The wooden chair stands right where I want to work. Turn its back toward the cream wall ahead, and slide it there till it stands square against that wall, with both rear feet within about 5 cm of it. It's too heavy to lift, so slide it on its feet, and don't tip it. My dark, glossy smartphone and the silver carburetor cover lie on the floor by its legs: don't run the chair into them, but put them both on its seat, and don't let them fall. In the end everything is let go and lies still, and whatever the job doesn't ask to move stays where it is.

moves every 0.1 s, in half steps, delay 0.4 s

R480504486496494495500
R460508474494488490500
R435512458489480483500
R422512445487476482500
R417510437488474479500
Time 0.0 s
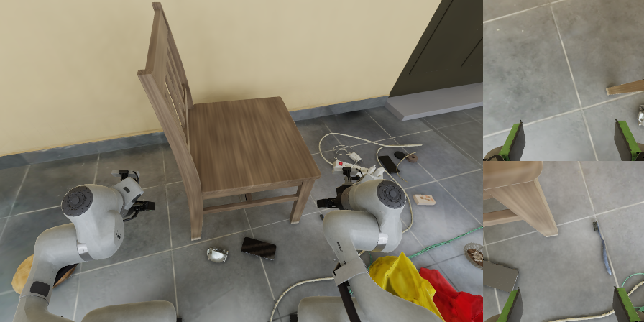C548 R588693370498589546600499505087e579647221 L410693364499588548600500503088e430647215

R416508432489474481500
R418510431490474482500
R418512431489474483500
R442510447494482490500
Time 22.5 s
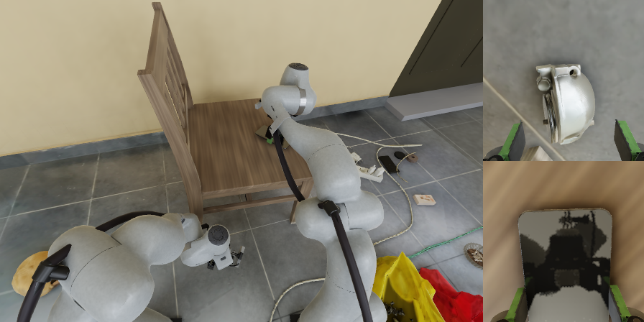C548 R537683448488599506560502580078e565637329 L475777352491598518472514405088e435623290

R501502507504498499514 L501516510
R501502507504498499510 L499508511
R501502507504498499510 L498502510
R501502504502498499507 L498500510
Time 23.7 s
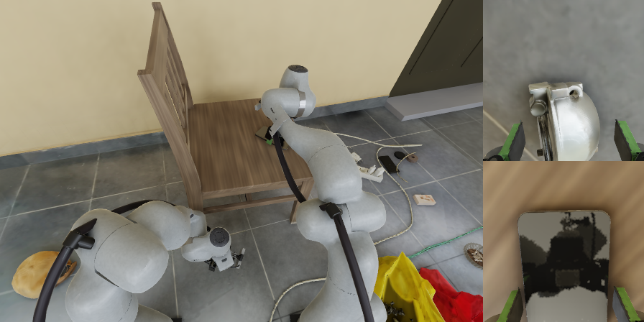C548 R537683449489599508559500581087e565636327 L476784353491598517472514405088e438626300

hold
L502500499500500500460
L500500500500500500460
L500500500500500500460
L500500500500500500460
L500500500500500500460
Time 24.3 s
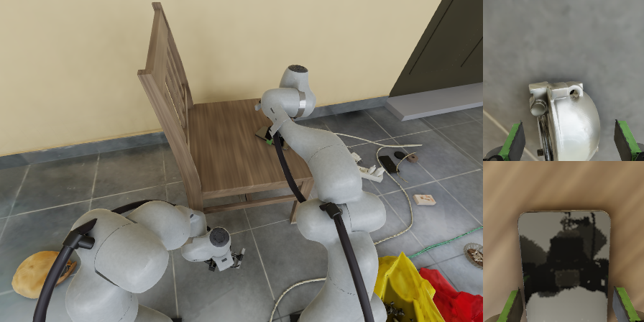C548 R537683449489599508559500581087e565636327 L476784353491598517472514405087e438626300

L500500500500500500460
L500500500500500500460
hold
hold
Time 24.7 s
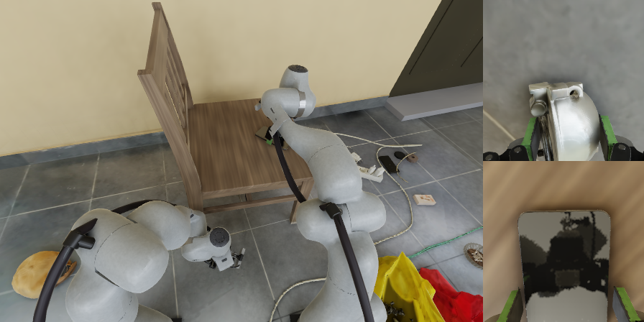C548 R537683449489599508559500581087e565636327 L476784353491598517472514405060e438626300

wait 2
R501478502
R506456500
R525438492501496507500
R542430488502492512500
R550434484500490516500
R559450474498486523500
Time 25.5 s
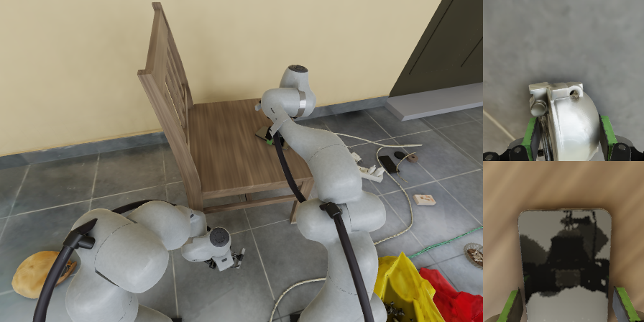C548 R538682448489599507559501581087e566637328 L476784353491598517472514405060e438626300

R563462463499484527500
R567472456499482530500
R543482461499488524500
R542492454498488525500 L502494499
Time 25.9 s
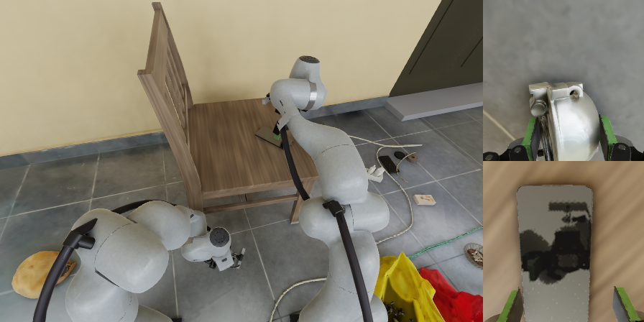C548 R547673447486599507555502583087e569636328 L476784353491598517472514405060e438626300

R542500451499486527500 L503486497
R553506445499484530500 L505480496
R539504454499488527500 L505480496
R544508450501490528500 L506468495
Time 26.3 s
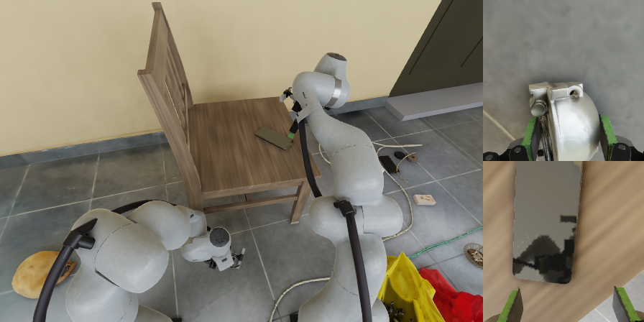C548 R559669444477597506548507587087e575634326 L476784353491598517472514405060e438626300

R547510447502488530500 L508456494
R554516441503486531500 L508446494
R539510451502490527500 L499450493
R538514449503492529500 L494444490504502505490
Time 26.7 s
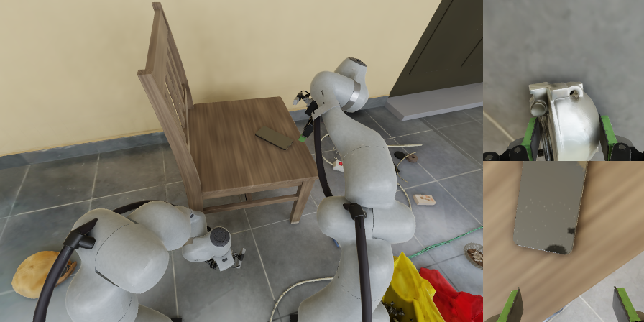C548 R568671439467594503541512591087e579632322 L477784353492598516473513405060e438626300

R537518448505490530500 L493440485502502506490
R546526443506488532500 L493434482502502506490
R532518452505492527500 L490444482502502506490
R532524452506494529500 L494432481504504505490
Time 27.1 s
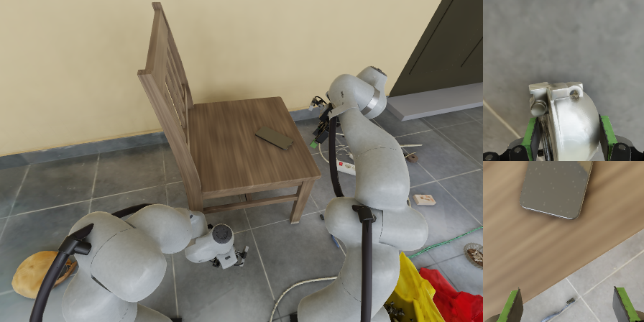C548 R578674434458591500533515593087e583631319 L481780354493598516473513405060e438624296

R530528448507492530500 L499422480501504504490
R535538442510492533500 L503408479501504504490
R524526454508496528500 L500424482
R521530453509496529500 L505414485503504503490
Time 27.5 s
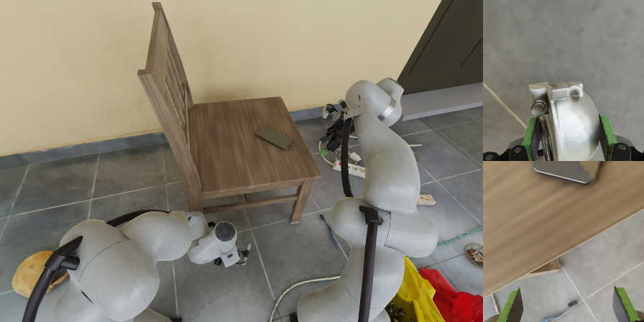C548 R586679428449586498524517595087e586630317 L483774353492598516473514405060e436623288

R517534452510496531500 L511408485501504504490
R520544446512496532500 L517400486498506504490
R515532456511498528500 L514416488
R514538454512500527500 L518412490
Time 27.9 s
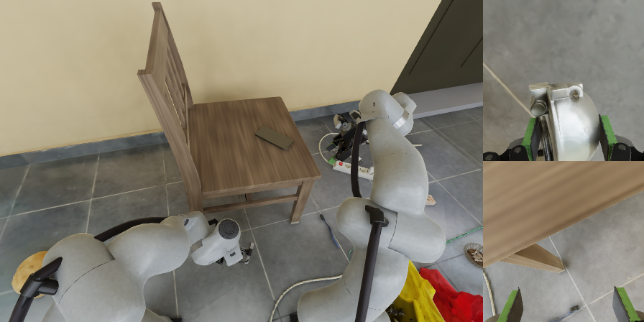C548 R593685422440580496517517597087e589629316 L485764352491598517472514405060e433621278

R511542454513500528500 L519410489498506501490
R511550451515500530500 L524402488497506503490
R506538461512502527500 L518418487496506501490
R504542462514502525500 L521416488496506501490
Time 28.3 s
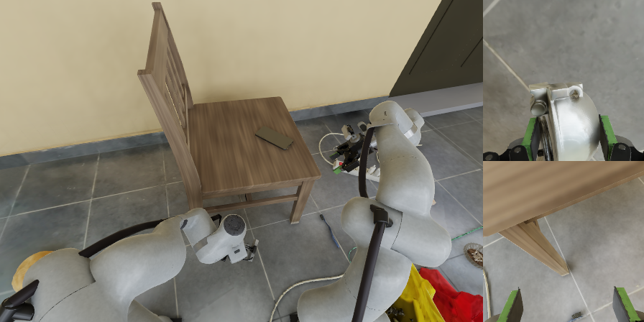C548 R599693416432573496510516598087e591629315 L488753352489598518470514406060e429621271

R500550463515502527500 L522414486494506500490
R499560462516502528500 L528404487494508500490
R498548473512504524500 L522420486494506500490
R492554475511506522500 L525416486494508500490
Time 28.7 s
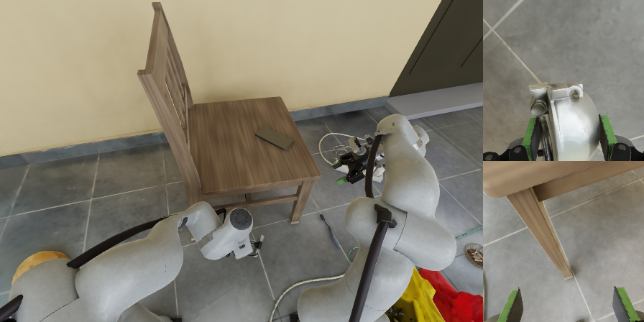C548 R602702410425566496506512599087e593629314 L492742353488597519468515406060e427621266

R483558480512506521500 L525414486493508501490
R478566480514506522500 L531406487493510501490
R481552487511508517500 L525422484493508501490
R476548494509510513500 L527420485492508499490
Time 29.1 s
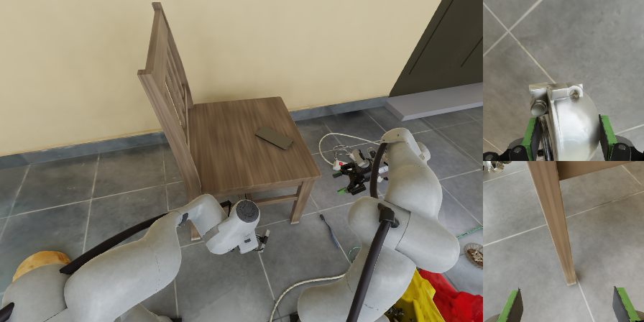C548 R603710404419559497502508600087e595630314 L496731354487597520467515407060e425621264

R470542499509510511500 L530418485492510499490
R462542501508510509500 L534408487492510499490
R466532503508510506500 L528426487492510499490
R465528506507510505500 L532424488492510499490
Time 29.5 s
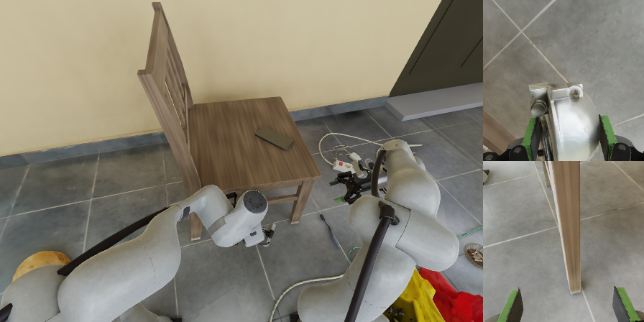C548 R600719400415552497499504600087e596631315 L500720355487597520465514408060e425621264

R465522509507510505500 L535424491489510499490
R462520508505510503500 L540416498489512499490
R468516509505510503500 L536434496489510499490
R478510508504512502500 L540434500489512499490
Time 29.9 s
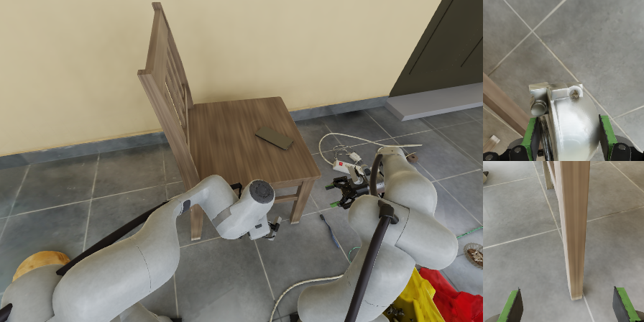C548 R596724398413550498499502600087e596631316 L504709357487597521462515409060e425621264

R487504509504512502500 L539432506486514499490
R491500508504512502500 L544422512486514499490
R491498508504512502500 L536438509489512499490
R491498508504512502500 L536436517489512499490
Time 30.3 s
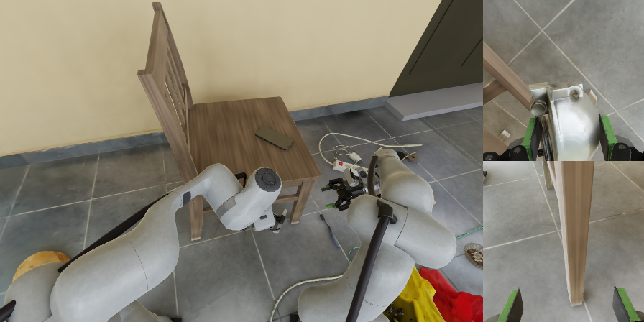C548 R593727399413549497498502600087e595631316 L507698359487597522460515410060e426621266

R493498504504510502500 L534436524489514499490
R494496500503506500500 L534426534489516499490
R497494497 L526440528489514499490
R499494498 L527440538490514498490
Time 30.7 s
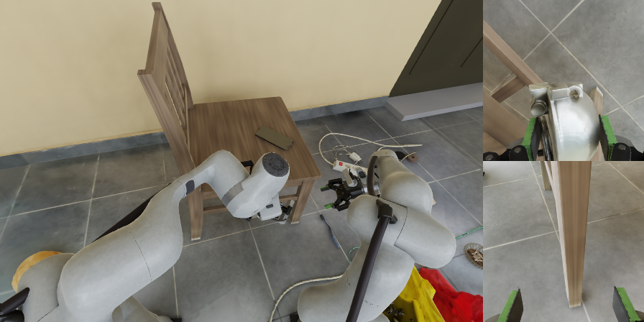C548 R592728400413549500501501600087e595631316 L512688362488597521457514411060e429621270

R500496500 L526440546492516499490
L527434556492518499490
L521446543492516499490
R501504502 L520450551493516501490
